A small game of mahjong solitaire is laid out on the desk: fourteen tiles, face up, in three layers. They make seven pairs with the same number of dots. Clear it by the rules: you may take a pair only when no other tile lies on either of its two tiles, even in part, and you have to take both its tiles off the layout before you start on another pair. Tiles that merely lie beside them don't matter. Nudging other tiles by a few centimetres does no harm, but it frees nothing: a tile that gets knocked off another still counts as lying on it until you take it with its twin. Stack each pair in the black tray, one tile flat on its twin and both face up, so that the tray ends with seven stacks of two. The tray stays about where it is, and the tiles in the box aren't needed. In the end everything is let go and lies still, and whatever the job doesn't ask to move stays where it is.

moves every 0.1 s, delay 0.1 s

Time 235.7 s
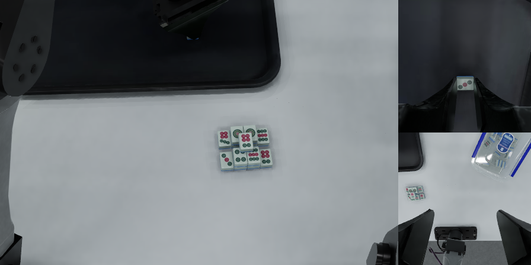C565 R567602348501587549600499500087 L502673377557582506509501400022

L499499497
L500499498
hold
hold
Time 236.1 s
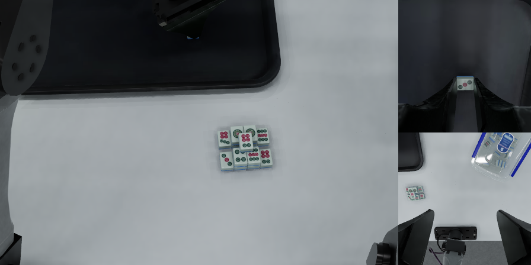C565 R567602348501587549600499500087 L502673377558582505508501400022

hold
hold
L501498502
L501498502
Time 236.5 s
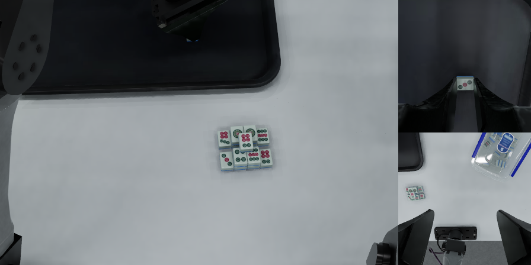C565 R567602348501587549600499500087 L502673377557582504508500400022

hold
hold
hold
L500500500500500500514
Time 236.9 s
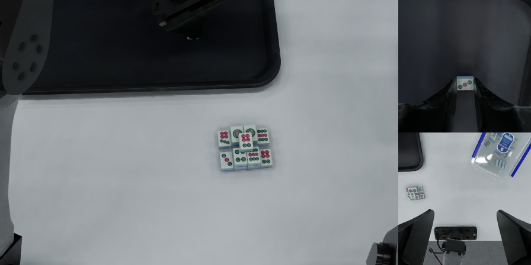C565 R567602348501587549600499500087 L502673377557582505508500400022

L500500500500500500513
L500500500500500500511
hold
hold
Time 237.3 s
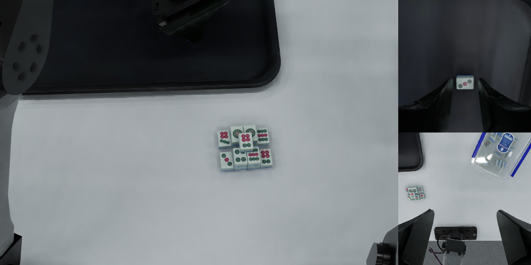C565 R567602348501587549600499500087 L502673377557582504508500400034

hold
L500496500
L500491500
L500481500
L499473499
L501463486
L503455472
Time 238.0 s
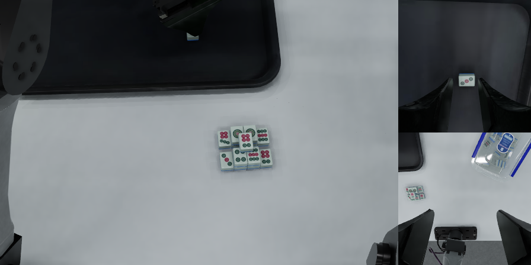C565 R567602348501587549600499500087 L502669377557582504508499400034

L505458458
L508463450
L508476447
L507489450
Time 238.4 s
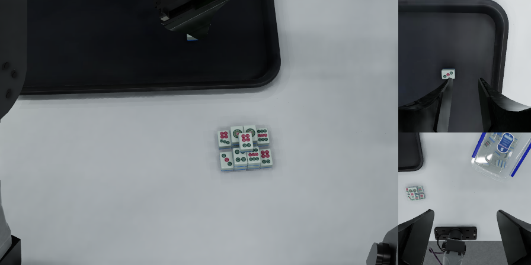C565 R567602348501587549600499500087 L505658364558581502505499400034

L506495454501496501500
L507494458503496500500
L509492462506496499500
L511492464507496498500
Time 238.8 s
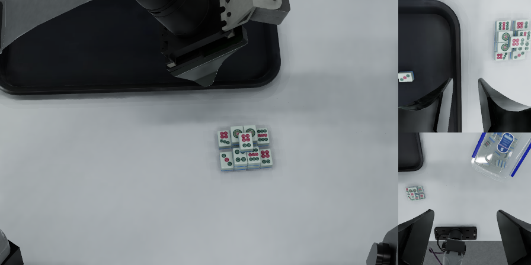C565 R567602348501587549600499500087 L507660347556583498504494400034

L510495465507495498500
L510498466506495498500
L510499471506495497500
L509499476506495497500
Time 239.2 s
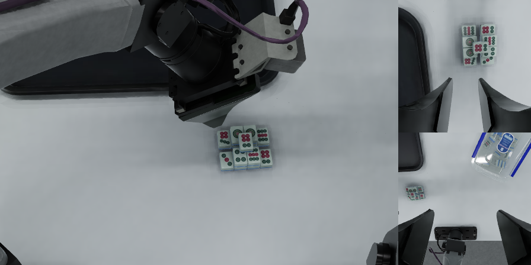C565 R567602348501587549600499500087 L509661333555584498503495400034

L507496489506494497500
L506497493506494496500
L506498495506495496500
L505500491506496497500
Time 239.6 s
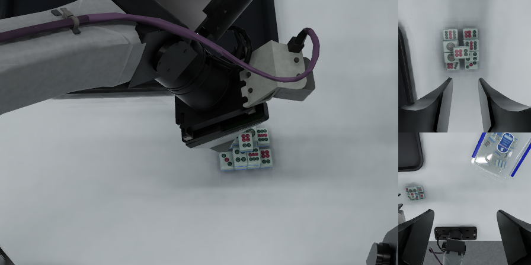C565 R567602348501587549600499500087 L510663328554584499505495400034

L506498492506497496500
L505495497506496496500
L504496502506496496500
L504498505506496496500
